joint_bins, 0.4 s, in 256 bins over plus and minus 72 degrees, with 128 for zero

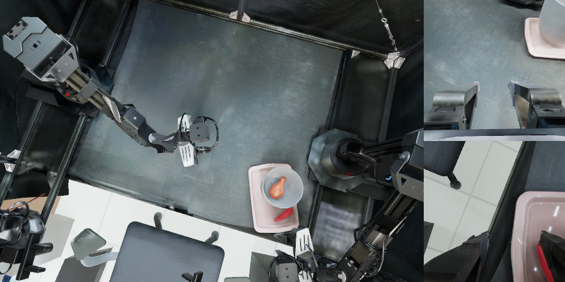R joints 84 3 31 -40 58 81, -318 -313 93, -2 54 -84, 91 37 21, 40. L joints -22 16 20 69 35 -101, -77 -35 92, 29 -70 -65, -91 -41 4, 38. Camera -234 -83 960, 18 5 -98, 28 -96 0

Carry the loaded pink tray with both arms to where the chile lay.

128 128 128 128 128 128 154 128 129 128 128 128 128 150
